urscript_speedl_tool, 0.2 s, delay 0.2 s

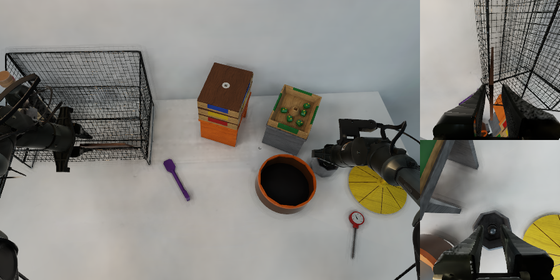R 335 722 366, 3 91 41, 100 0 -7, 27. L -303 620 350, 27 89 36, -1 -38 93, 23. Camera 792, 0 87 50, 100 0 0

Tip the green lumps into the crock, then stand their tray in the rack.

speedl(in_tool([0.050, -0.001, -0.076, 0.01, 0.11, 0.05]), a=5) # right
rq_move(186) # right
speedl(in_tool([0.000, 0.000, 0.000, 0.00, 0.00, 0.00]), a=5) # left
rq_move(198) # left
